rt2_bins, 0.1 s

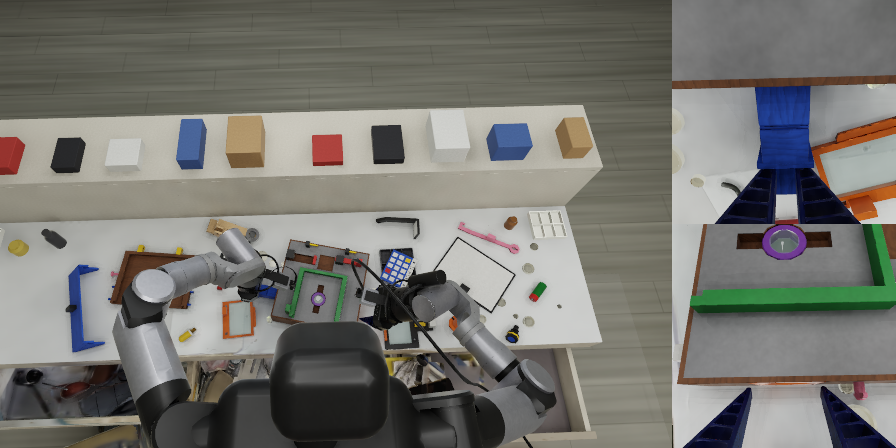R 330 -128 45, 15 63 -76, 97 -23 0, 55. L 404 186 31, -1 -1 -100, -97 22 1, 16. Camera -1 -26 1341, 42 -2 -91, -4 -100 1

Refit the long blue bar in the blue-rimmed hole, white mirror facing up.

0 128 128 128 128 128 128 118 128 127 128 128 128 128 223
